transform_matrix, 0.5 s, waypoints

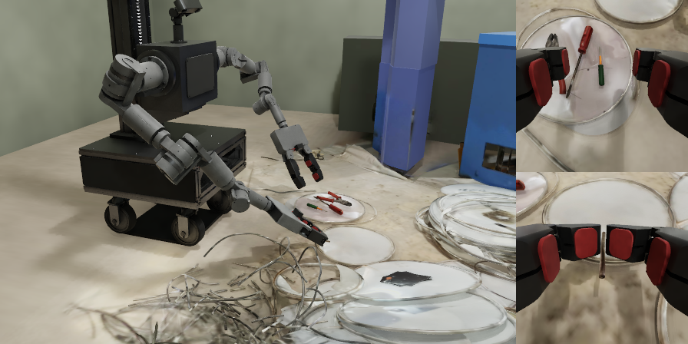R 616 -8 57, 62 52 -59, 63 -78 -2, 1. L 467 360 146, 55 -28 -79, -49 -87 -3, 106. Camera 941 -1677 952, -32 88 -34, 94 34 0
right matrix: 0.465 0.631 0.621 0.616 0.359 -0.775 0.519 -0.008 0.809 -0.018 -0.587 0.057; gripper: 0.001
left matrix: 0.678 -0.492 0.545 0.467 -0.403 -0.870 -0.284 0.360 0.614 -0.027 -0.789 0.146; gripper: 0.106

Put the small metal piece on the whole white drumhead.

right matrix: 0.491 0.619 0.613 0.658 0.371 -0.786 0.495 0.008 0.788 -0.015 -0.615 0.039; gripper: 0.000
left matrix: 0.672 -0.492 0.553 0.467 -0.403 -0.870 -0.285 0.354 0.622 -0.032 -0.783 0.148
